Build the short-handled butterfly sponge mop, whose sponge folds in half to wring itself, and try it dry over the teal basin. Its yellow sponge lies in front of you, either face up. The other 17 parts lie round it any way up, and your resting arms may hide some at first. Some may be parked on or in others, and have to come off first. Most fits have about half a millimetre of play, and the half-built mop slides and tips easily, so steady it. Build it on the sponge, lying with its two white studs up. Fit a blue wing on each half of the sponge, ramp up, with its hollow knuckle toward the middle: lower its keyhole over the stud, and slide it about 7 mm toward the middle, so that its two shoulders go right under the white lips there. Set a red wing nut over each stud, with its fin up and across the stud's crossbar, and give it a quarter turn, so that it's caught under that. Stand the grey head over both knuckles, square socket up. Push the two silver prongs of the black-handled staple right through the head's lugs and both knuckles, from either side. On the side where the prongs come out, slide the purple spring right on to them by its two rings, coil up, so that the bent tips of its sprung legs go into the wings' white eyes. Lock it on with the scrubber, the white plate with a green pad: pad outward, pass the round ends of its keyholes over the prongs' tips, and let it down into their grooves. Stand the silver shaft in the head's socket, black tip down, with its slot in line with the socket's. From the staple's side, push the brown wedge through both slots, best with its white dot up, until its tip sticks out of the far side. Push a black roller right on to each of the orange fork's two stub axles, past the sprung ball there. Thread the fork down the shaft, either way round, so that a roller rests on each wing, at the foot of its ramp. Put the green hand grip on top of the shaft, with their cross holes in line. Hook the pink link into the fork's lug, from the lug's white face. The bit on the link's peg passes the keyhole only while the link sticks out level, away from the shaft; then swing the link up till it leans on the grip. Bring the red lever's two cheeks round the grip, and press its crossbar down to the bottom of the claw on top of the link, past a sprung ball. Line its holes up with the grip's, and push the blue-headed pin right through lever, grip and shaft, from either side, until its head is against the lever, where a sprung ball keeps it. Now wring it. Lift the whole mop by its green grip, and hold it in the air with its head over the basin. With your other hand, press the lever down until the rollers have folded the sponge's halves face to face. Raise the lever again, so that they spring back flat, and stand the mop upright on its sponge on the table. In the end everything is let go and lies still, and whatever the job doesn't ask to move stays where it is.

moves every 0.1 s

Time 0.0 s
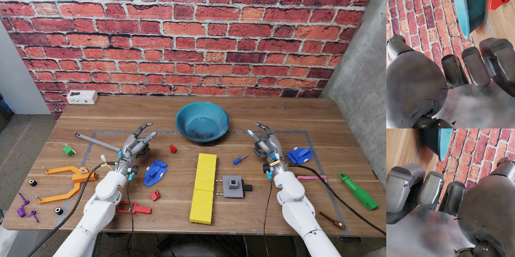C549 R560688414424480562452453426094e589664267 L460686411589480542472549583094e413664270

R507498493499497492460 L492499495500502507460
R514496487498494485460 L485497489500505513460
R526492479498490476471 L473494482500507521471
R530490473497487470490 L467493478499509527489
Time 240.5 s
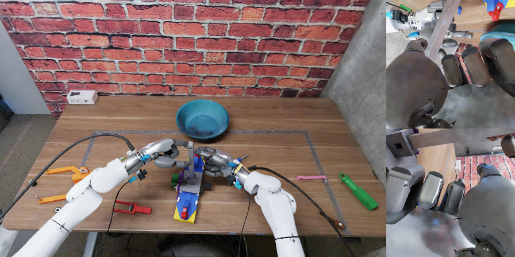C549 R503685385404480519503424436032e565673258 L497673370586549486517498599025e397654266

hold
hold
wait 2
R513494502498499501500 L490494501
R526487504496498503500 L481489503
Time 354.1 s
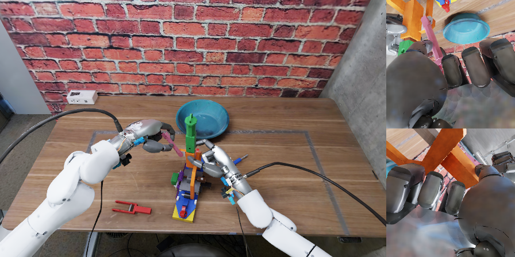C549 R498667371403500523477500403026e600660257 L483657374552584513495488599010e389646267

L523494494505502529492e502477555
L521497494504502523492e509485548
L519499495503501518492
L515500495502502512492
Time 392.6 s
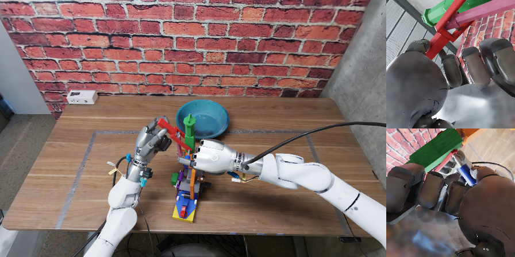C549 R495657355440568542569570485013e617633274 L478637374572432488518503598018e425670263

R501500505
R501500506
R501500507
R501500506
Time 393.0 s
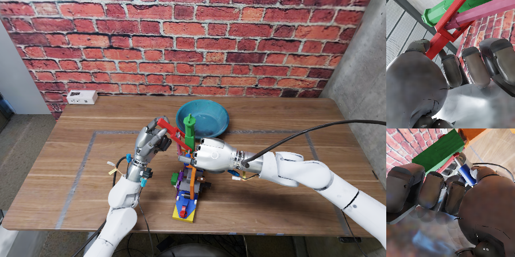C549 R495657357440568542569570485013e617633275 L478637374572432488518503598018e425670263

R501499505
R501499506
R501499507
R501500507
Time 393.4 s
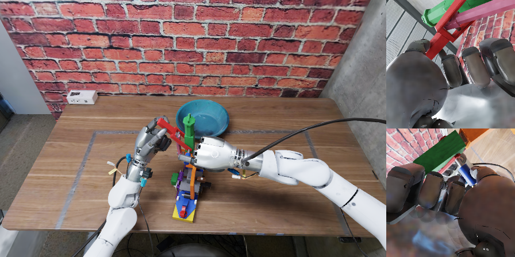C549 R495657358440568542569570486013e616633275 L478637374572432489518503598018e425670263

R502500508
R501500507
R501500506
R501500505
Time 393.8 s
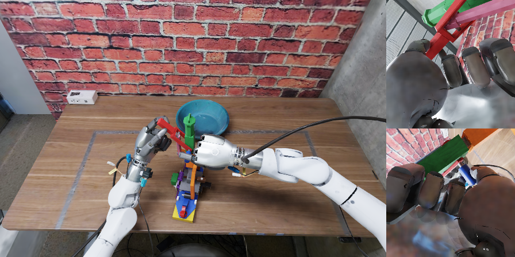C549 R495657360440568542569571486013e616633276 L478637374572432488518503598018e425670263

R501500505
R501500505
R502500506
R502499507
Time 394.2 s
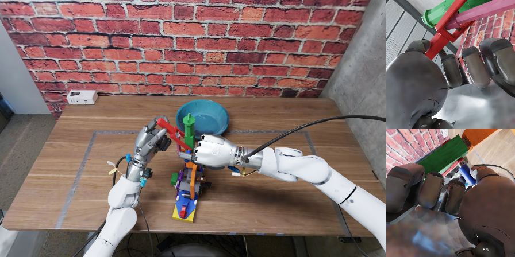C549 R495657360439568541569571486013e615633277 L478637374572432489518503598018e425670263

R503499507
R503500508
R503500507
R500500500500500500490
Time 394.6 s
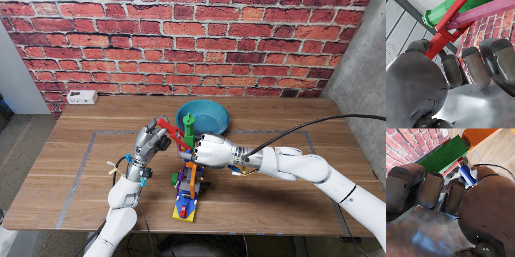C549 R495657360439568541569571486013e615633277 L478637374572432489518503598018e425670263

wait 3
L500500500500500501521
L500500500500500501521
L500500500500500500515
hold
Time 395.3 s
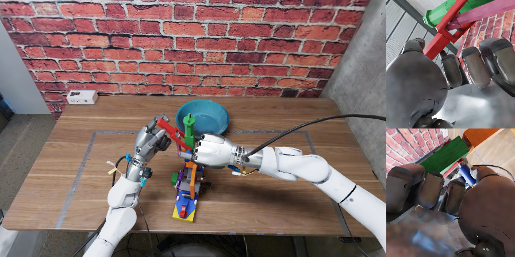C549 R495657360439568541569571486013e615633277 L478637374573432488518502598033e425670263

hold
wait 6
L491508501
L482517502
L483528504501499509513
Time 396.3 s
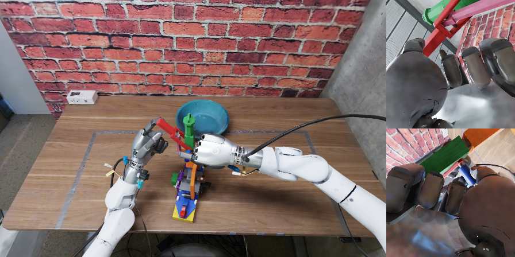C549 R495657360439568541569571486013e615633277 L475642374574433488519503598036e424670265

L488533504503500517513
L494535503505500525508
L500536503505500530500
L503536503506500532500
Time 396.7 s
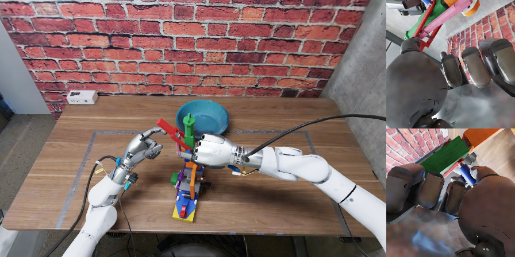C549 R495657360439568541569571486013e615633277 L475657375592465484518502598045e417666270

L504537502506501533500
L504536502506501532500
L504535502506501532500
L507528500506501527500
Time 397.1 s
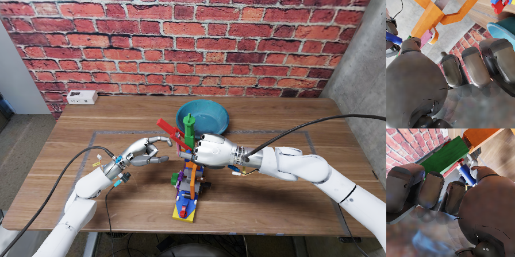C549 R495657360439568541569571486013e615633277 L477673375598510481519502598045e408660272

L509522499505501522500
L516514497502501511500
L521507495501501503500
L516506494
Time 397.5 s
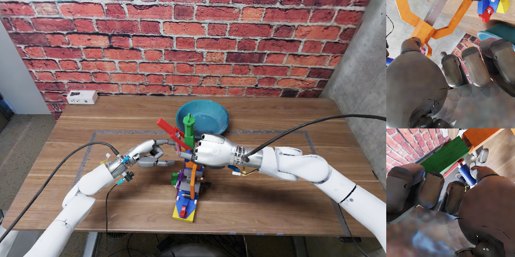C549 R495657360439568541569571486013e615633277 L482678375595525482519501598045e405658272

L507503496
hold
hold
L508501497
L515501496
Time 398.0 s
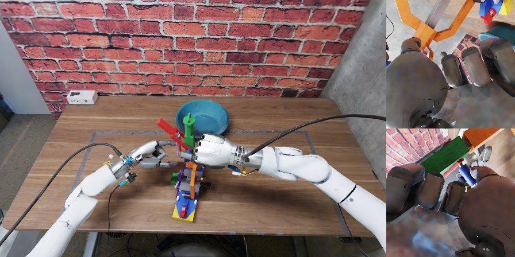C549 R495657360439568541569571486013e615633277 L485678374595525482519501598045e406659271

L520500494
L519501494500500500500
L514501495
L511502495
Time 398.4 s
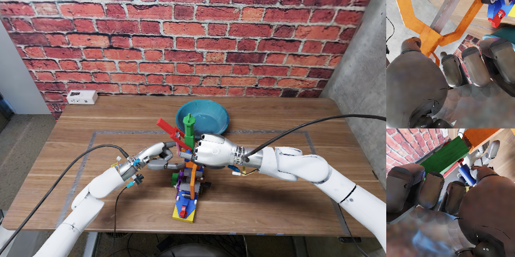C549 R495657360439568541569571486013e615633277 L491678373595525482519501598046e407660270

L510503496
L510503497
L508502497
L507502497
